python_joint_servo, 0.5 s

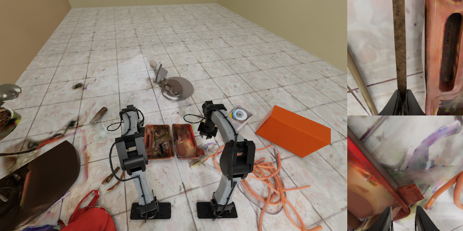R joints 5 108 97 -78 0 29, 355 -136 132, 0 0 -100, -42 -91 0, 23. L joints 16 116 97 -73 -2 17, 363 274 84, -4 2 -100, -3 -100 -2, 7. Camera -66 76 841, 64 -3 -77, -1 -100 3
right.servo_j([0.082, 1.891, 1.691, -1.367, 0.001, 0.515])
right.gripper.move(0.023)
left.servo_j([0.278, 2.020, 1.687, -1.267, -0.027, 0.304])
left.gripper.move(0.007)

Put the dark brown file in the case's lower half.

right.servo_j([-0.318, 2.037, 1.877, -1.404, -0.002, 0.485])
left.servo_j([-0.128, 2.037, 1.813, -1.338, 0.001, -0.247])
left.gripper.move(0.000)
